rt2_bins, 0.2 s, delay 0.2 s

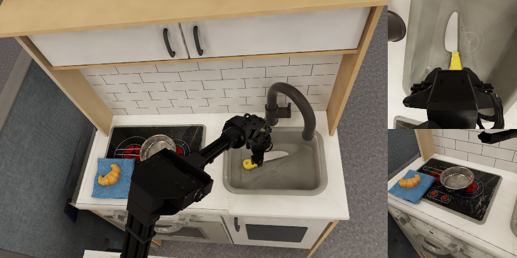R 352 -202 62, 7 5 -100, -94 -34 -8, 37. Camera 1 -237 808, 48 23 -85, 13 -97 -19

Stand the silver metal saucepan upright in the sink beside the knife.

0 126 143 141 128 126 122 45
